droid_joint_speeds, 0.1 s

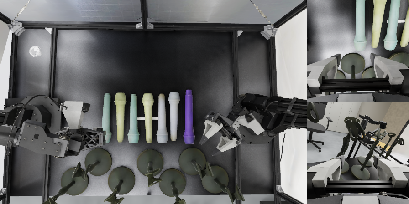R joints -31 -5 75 -79 -87 -3, -95 -216 198, -75 66 5, 62 68 39, 64. L joints -15 -16 32 5 72 -106, -49 204 168, 7 -5 -100, -1 -100 5, 65. Camera 4 -14 927, 8 -1 -100, 0 -100 1

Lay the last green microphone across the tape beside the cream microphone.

done
